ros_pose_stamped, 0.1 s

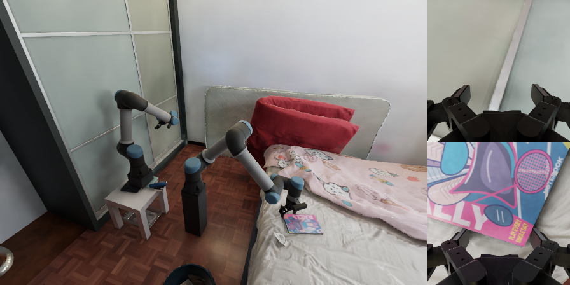R 35 -930 414, 0 0 -100, -63 77 0, 85. L 532 426 629, 11 82 -56, -94 -9 -32, 85. Camera -994 -804 1485, 81 32 -49, 37 -93 0
right_pose: {position: {x: 0.0351, y: -0.9302, z: 0.4141}, orientation: {x: -0.337, y: 0.942, z: 0.001, w: 0.002}}
right_gripper: {position: 0.0847}
left_pose: {position: {x: 0.5323, y: 0.4256, z: 0.6290}, orientation: {x: -0.701, y: 0.539, z: 0.232, w: 0.406}}
left_gripper: {position: 0.0845}

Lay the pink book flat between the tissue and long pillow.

right_pose: {position: {x: 0.0184, y: -0.9823, z: 0.4151}, orientation: {x: -0.296, y: 0.955, z: 0.000, w: 0.002}}
right_gripper: {position: 0.0849}
left_pose: {position: {x: 0.5323, y: 0.4259, z: 0.6289}, orientation: {x: -0.701, y: 0.539, z: 0.232, w: 0.406}}
left_gripper: {position: 0.0850}
